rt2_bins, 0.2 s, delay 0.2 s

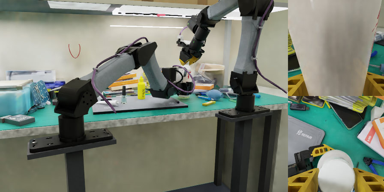R 364 -301 179, 52 14 -84, 26 -97 0, 39. L 364 -296 63, 51 -86 -3, -86 -51 -1, 58. Camera -582 382 238, 89 -42 -19, -43 -90 -1

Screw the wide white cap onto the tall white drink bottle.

0 128 129 127 127 128 104 164 129 128 128 127 129 129 114
